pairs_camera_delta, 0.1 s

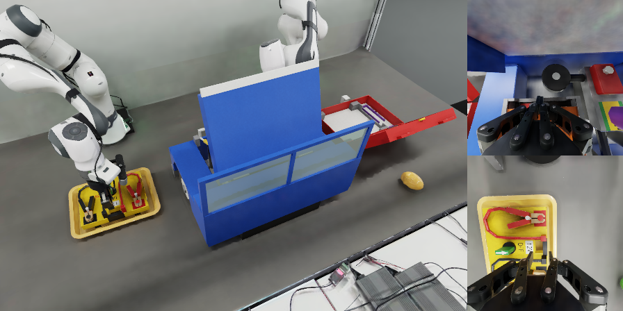R -451 172 1178, 1 70 72, 37 66 -65, 37. L 195 -80 1265, 20 93 32, -91 30 -29, 0. Camera 1077, 0 -70 -71

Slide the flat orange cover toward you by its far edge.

R: position x=+0 y=+0 z=+0 grip=+1 | L: position x=-13 y=-16 z=+20 rotation rx=-0.3 ry=-0.3 rz=-0.7
